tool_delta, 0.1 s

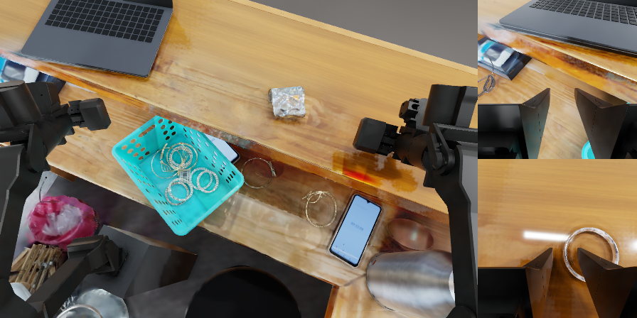R 326 546 242, 16 85 51, 96 0 -29, 31. L -372 558 333, -10 61 79, 99 -2 14, 31. Camera 779, 0 94 35, 100 0 0

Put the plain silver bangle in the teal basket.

R500499500500500500469 L500500500500500500501
